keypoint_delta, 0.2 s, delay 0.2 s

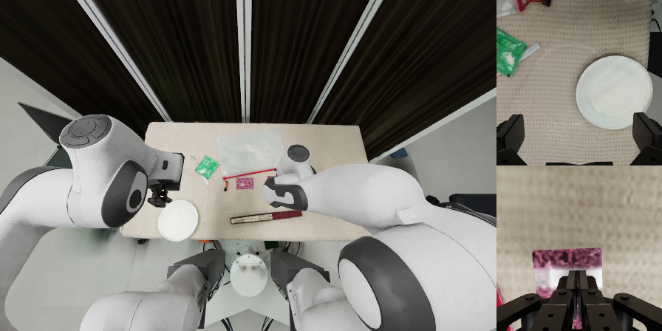R 158 841 236, 0 100 0, -1 0 -100, 1. L -243 559 143, -1 100 0, -2 0 -100, 85. Camera 866, 0 93 36, 100 0 0

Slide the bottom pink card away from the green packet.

R498507507501500494501500503
